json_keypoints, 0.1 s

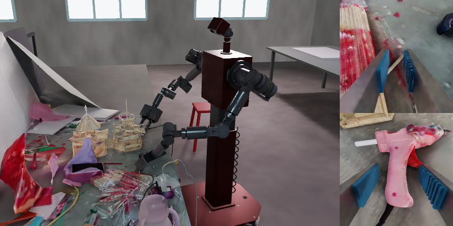R 421 -318 23, 59 27 -76, 43 -90 1, 54. L 579 193 20, 34 -57 -75, -87 -50 -1, 20. Camera 950 1678 888, -32 -88 -34, -94 34 0
{"right": {"points": [350.4, -350.7, 114.3, 405.1, -285.2, 22.3, 436.6, -351.8, 23.0]}, "left": {"points": [538.7, 260.8, 109.7, 562.1, 182.6, 19.5, 596.5, 202.5, 19.9]}}

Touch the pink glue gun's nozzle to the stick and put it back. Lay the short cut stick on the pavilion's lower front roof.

{"right": {"points": [350.3, -349.9, 113.3, 405.2, -284.8, 21.3, 436.2, -350.5, 22.0]}, "left": {"points": [539.2, 260.3, 107.8, 562.7, 181.9, 17.7, 597.4, 202.1, 18.1]}}
